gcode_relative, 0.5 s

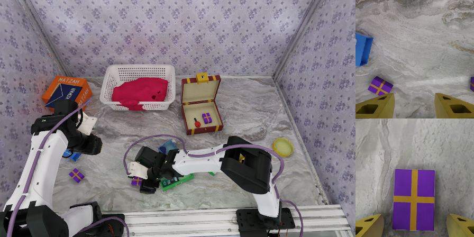R 157 141 20, 4 49 -87, 100 -8 0, 57. L 232 321 166, 26 -4 -97, -15 -99 0, 36. Camera -122 35 848, 57 -4 -82, -4 -100 2

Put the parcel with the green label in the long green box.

T1 G91 G1 X-0.4 Y0.2 Z-0.4 A0.0 B0.0 C0.0 S57.8
T2 G91 G1 X0.0 Y0.0 Z0.0 A0.0 B0.0 C0.0 S34.6
